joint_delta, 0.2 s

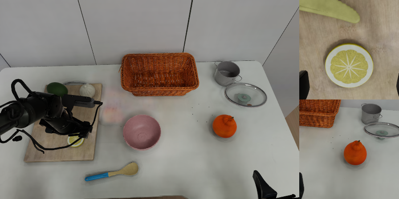R joints 5 -1 -29 -2 60 -1, 115 -300 279, 89 3 -45, 5 -100 4, 100. L joints -11 104 -60 2 43 -2, 336 233 69, 10 -2 -100, -20 -98 0, 84. Camera 11 -11 750, 55 -3 -84, -5 -100 0

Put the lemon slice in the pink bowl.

L505547523506437495499
